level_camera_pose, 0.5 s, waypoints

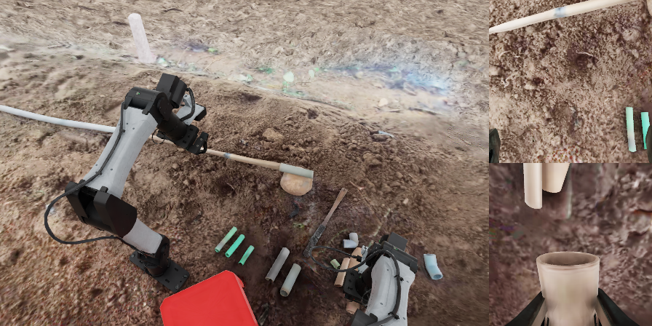R 296 801 222, -4 100 -1, 91 4 -41, 32. L -162 584 598, 23 89 39, 86 1 -51, 98. Camera 1254, 0 75 66, 100 0 0
R574700306496600499591504459032 L459646400523589539586501449098

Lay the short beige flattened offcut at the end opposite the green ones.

R571711302501600497585497448025 L459646400523589539586500449098
